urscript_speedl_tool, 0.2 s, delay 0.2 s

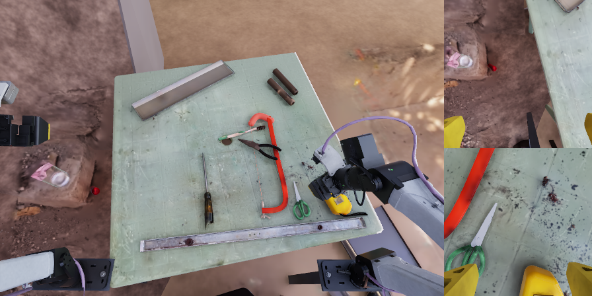R 301 679 273, -17 92 35, 83 -6 56, 68. L -458 469 306, -1 88 48, 100 1 -1, 94. Camera 782, 0 87 49, 100 0 0

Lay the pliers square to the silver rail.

speedl(in_tool([0.102, -0.023, 0.024, 0.06, -0.09, -0.23]), a=5) # right
rq_move(85) # right
speedl(in_tool([0.000, 0.000, 0.000, 0.00, 0.00, 0.00]), a=5) # left
rq_move(0) # left
